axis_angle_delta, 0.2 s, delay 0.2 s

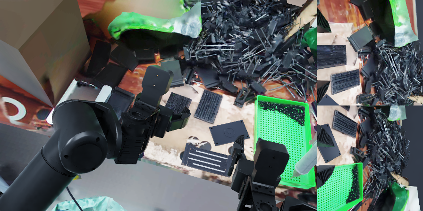R 399 -218 107, 83 -25 -50, -29 -96 0, 33. L 518 -36 109, 63 -39 -67, -52 -85 0, 81. Camera 155 17 770, 48 -3 -88, -7 -100 0

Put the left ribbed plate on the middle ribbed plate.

right position: -4.4 0.7 1.8; rotation: -0.11 -0.42 0.90 5.2; gripper: 3.3
left position: 1.6 -1.2 -3.2; rotation: 0.08 0.01 1.00 5.2; gripper: 8.1
